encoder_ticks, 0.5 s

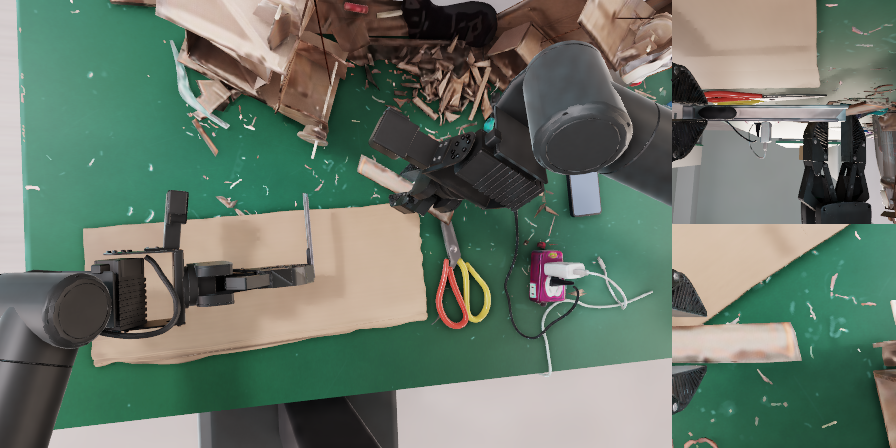R joints -67 -28 85 -94 -100 81 -35, 354 -86 65, 1 0 -100, 88 -47 1, 39. L joints 11 39 -11 -95 71 68 -45, 216 88 87, 4 -99 -17, 1 -17 99, 12. Camera 282 200 695, 1 -26 -97, -1 -97 26
1290,1729,3011,981,909,2974,1654,39,2169,2490,1918,969,2860,2820,1534,12

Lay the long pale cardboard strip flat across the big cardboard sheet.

1373,1635,3038,870,508,2597,1222,27,2169,2490,1918,969,2860,2820,1534,0
